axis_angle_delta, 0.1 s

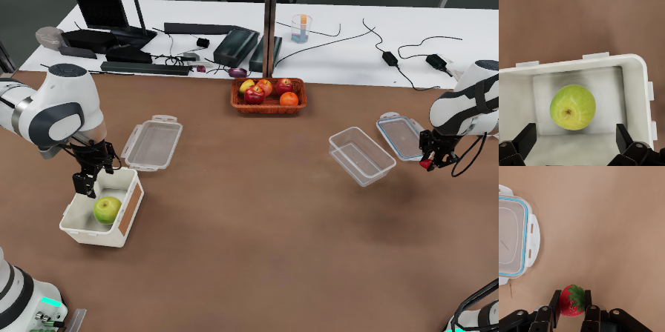R 491 -529 86, -2 0 -100, -90 -43 2, 30. L 306 434 138, -10 12 -99, 98 -14 -12, 88. Camera -186 -20 863, 63 5 -78, 7 -100 0

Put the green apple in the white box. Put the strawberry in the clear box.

right position: 1.2 3.2 2.2; rotation: 0.39 0.15 0.91 1.1; gripper: 0.0
left position: 2.5 -1.8 1.8; rotation: -0.20 0.15 -0.97 8.6
